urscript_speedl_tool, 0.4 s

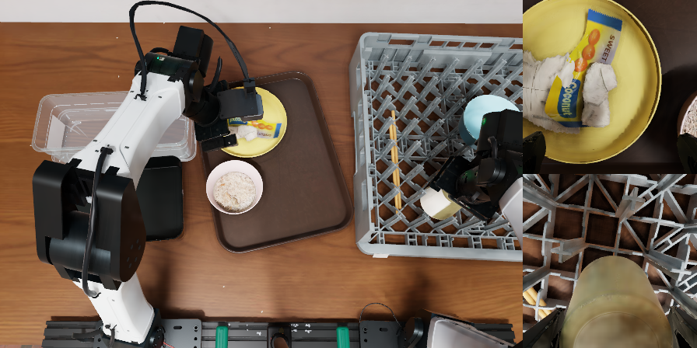R 376 679 209, 20 96 21, 79 -3 -61, 62. L -64 676 347, 37 92 15, 15 10 -98, 80. Camera 789, 0 94 34, 100 0 0

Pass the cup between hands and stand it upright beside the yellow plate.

speedl(in_tool([0.042, -0.007, -0.124, 0.04, -0.01, -0.02]), a=5) # right
rq_move(197) # right
speedl(in_tool([0.006, 0.036, -0.041, -0.29, 0.34, -0.54]), a=5) # left
rq_move(36) # left
